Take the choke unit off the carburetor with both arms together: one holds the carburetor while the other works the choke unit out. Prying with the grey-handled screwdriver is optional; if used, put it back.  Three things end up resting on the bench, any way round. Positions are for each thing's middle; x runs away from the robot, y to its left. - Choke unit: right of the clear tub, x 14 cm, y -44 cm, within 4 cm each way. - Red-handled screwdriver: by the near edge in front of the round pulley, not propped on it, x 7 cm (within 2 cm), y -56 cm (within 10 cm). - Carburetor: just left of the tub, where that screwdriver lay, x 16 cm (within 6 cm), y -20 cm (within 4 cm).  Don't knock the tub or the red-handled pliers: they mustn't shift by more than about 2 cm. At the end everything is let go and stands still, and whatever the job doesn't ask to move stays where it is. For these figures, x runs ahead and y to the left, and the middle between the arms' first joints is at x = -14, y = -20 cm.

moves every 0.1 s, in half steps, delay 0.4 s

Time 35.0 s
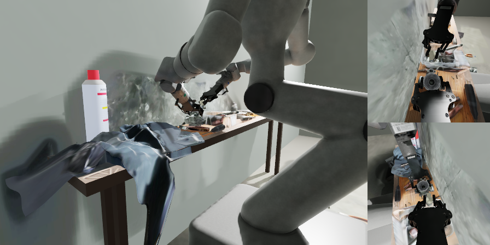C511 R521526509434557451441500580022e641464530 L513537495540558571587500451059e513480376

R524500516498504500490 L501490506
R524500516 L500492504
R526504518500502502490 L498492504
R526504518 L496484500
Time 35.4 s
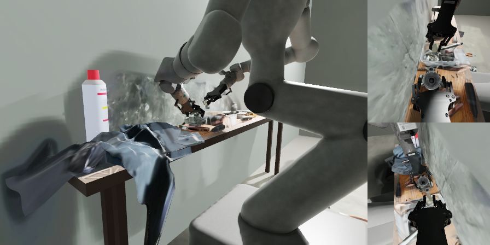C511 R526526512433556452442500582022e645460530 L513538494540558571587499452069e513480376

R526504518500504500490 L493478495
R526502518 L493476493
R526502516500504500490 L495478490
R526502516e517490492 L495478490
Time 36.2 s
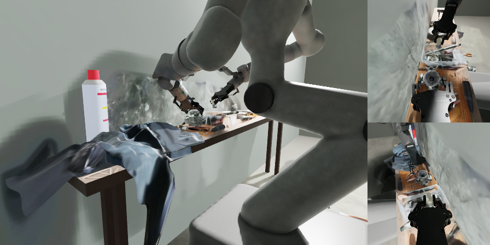C511 R536526519430555455445500584022e652453531 L511534492540558571587500451069e512479373

R526504518500504502490 L495478492
R526502518 L495476490
R528504517 L493478491
R526502518500502500490 L495478490
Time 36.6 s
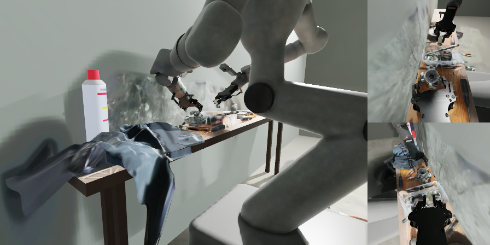C511 R541526521429554455447500585022e655450530 L510531490540558571587500451069e511477371

R528504517500504500490 L495476490
R528504517 L495476490
R526506518500504500490 L493478491
R526506518e509494493 L495478490
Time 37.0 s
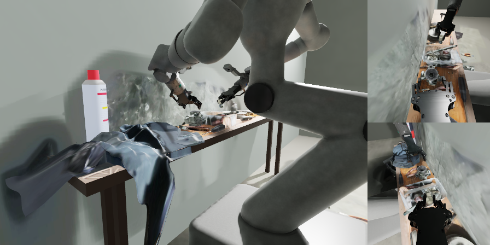C511 R546526525427553456448500586022e657446530 L508528488540558571587500451069e510475368

R526506516498504500490 L495478490
R524510516 L498484496
R525514514500502502490 L500490500
R524514516 L502492502
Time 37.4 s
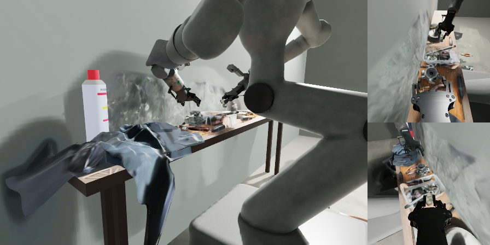C511 R551526528426552458450500587022e659443531 L507524485540558571587500451069e510474366

R519520512500502500490 L502494502
R515522513 L502494502
R515524511498502502490 L502494502
R511524507 L502494502
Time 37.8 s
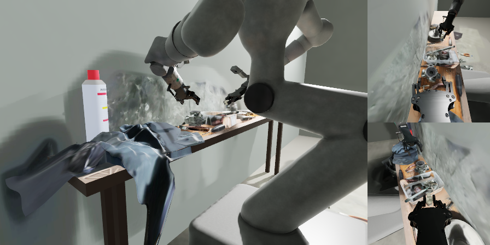C511 R556528531425551459451499587022e660443529 L506523484540558571587500452069e510473365

R506526503 L500494502
R502522504 L500494502
R502518504 L500496502
R500518502 L500496502
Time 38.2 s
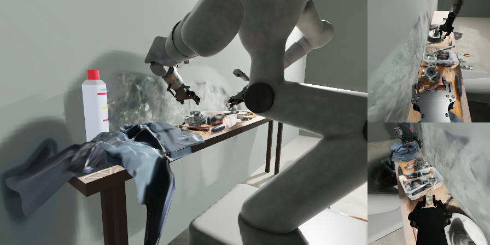C511 R559532533424551459453500588022e660445528 L506523484540558571587500452069e510473365

R500518500
R500516500
R500514500
R498512500
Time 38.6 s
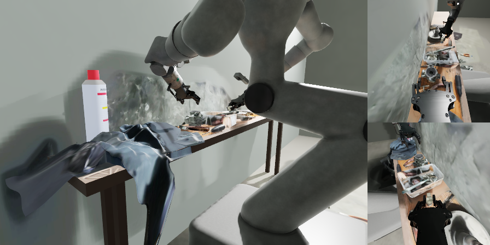C511 R560536534424551459453500588022e659448527 L507522484540557572587500451069e510473365

R498512500
R500510500
R500508500
R500508500
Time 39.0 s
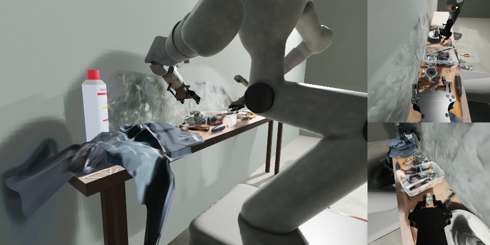C511 R561539534424551459453500588022e658451526 L507522484540557572587500451069e510473365

R498510498
R498510498
R500510498
R500510500
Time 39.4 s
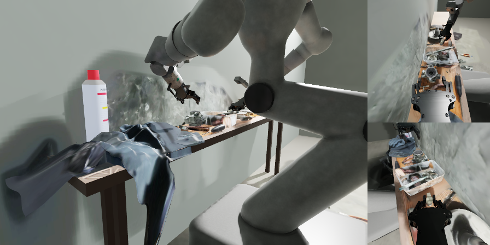C511 R561541535424551459453500588022e657453525 L507522484540557572587500451069e510473365

R500510500
R498508500
R498508498
R498508498
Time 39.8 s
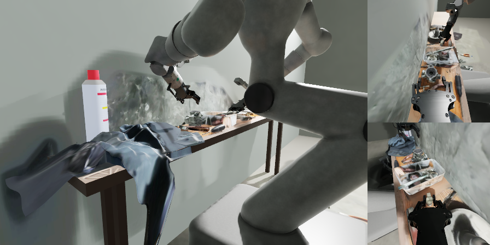C511 R561543535424551459453500588022e656454525 L507522484540557572587500451069e510473365

R500508498
R500506498
hold
hold
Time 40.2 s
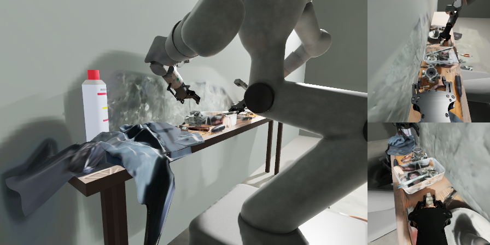C511 R561544535424551460453500588022e656455525 L507522484540557572587500451069e510473365

hold
hold
hold
hold
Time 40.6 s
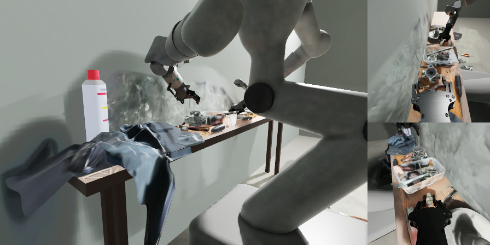C511 R561545535424550460453499588022e655456524 L507522484540557572587500451069e510473365

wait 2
R502502498500502498519
R502502498500502498519
R504502500500500498516
R498496502500500502505
R498496502
R498496502
R496496502
R500484504
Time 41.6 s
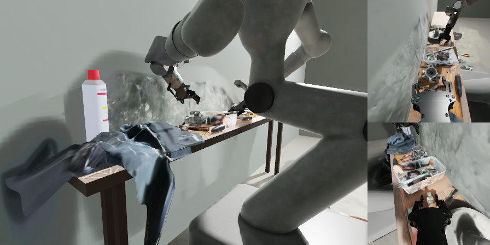C511 R561546534424551460453500589039e655456524 L507522484540557572587500451069e510473365

R505474506
R509470509
R509470509
R509468509
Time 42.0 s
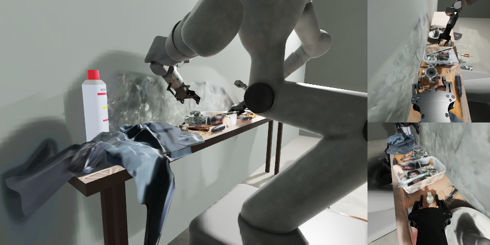C511 R561545534424551460453500588040e656455524 L507522484540557572587500451069e510473365

R509470509
R509470509
R509468507
R509468507
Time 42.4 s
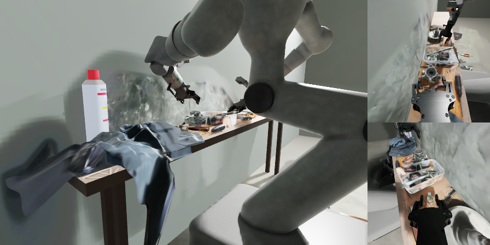C511 R563540535424550460453500588040e658451526 L507522484540557572587500451069e510473365

R509470507
R509470507
R507470507
R504480504
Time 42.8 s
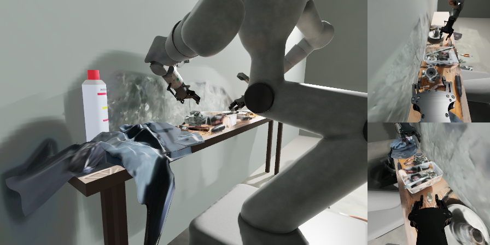C511 R566535536424551460454500589040e660445528 L507522484540557572587500451069e510473365

R500490502
R496494500
R494492503
R494492503
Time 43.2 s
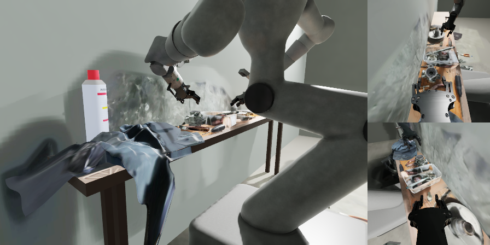C511 R568530537424551460454500589040e661439530 L507522484540557572587500451069e510473365

R496494504
R496494504
R496494502
R496494502
R496494502
R496494502
R496494502
R496494502
R496494502
R498496502
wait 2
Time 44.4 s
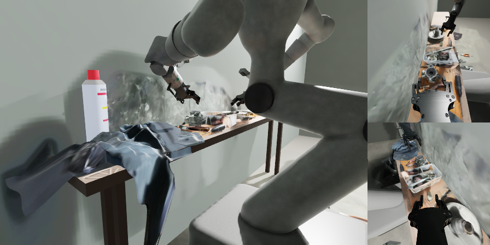C511 R568530537424551460453500589040e662438530 L507522484540557572587500451069e510473365

hold
hold
hold
hold
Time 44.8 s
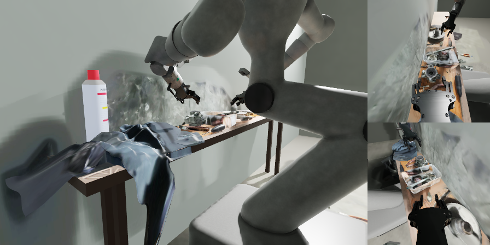C511 R567529538424550460454500589040e662438530 L507522484540557572587500451069e510473365

hold
hold
hold
hold
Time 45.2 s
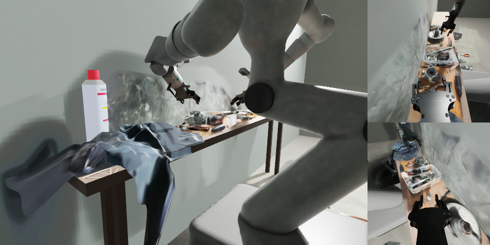C511 R567529538423550460454500589040e662438530 L507522484540557572587500451069e510473365

hold
hold
hold
hold
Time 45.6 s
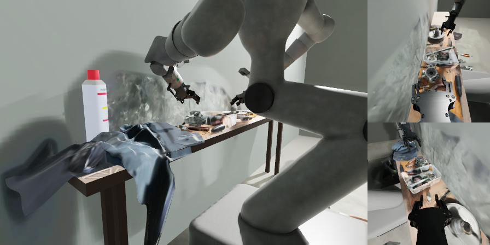C511 R567529538423550460454500589040e662438530 L507522484540557572587500451069e510473365

done
